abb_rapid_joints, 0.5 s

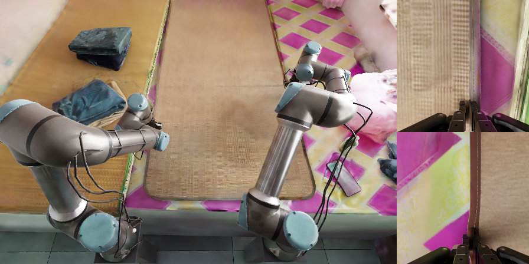R joints 66 -37 60 -113 -90 -23, 784 -540 26, 0 0 -100, 2 100 0, 9. L joints 64 -73 126 -152 -86 -25, 518 244 36, 18 0 -98, 2 100 1, 9. Camera -141 -6 1053, 54 1 -84, -1 -100 -1
T_ROB_R: MoveAbsJ [65.5,-36.9,59.6,-112.6,-90.0,-23.0], vmax, fine, tool0;
T_ROB_R: g_MoveTo 9.2;
T_ROB_L: MoveAbsJ [63.8,-73.1,125.6,-151.5,-85.8,-24.5], vmax, fine, tool0;
T_ROB_L: g_MoveTo 9.2;

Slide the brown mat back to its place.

T_ROB_R: MoveAbsJ [65.5,-36.0,58.3,-112.2,-90.0,-23.0], vmax, fine, tool0;
T_ROB_R: g_MoveTo 0.5;
T_ROB_L: MoveAbsJ [63.8,-71.7,125.2,-152.8,-85.8,-24.5], vmax, fine, tool0;
T_ROB_L: g_MoveTo 0.1;
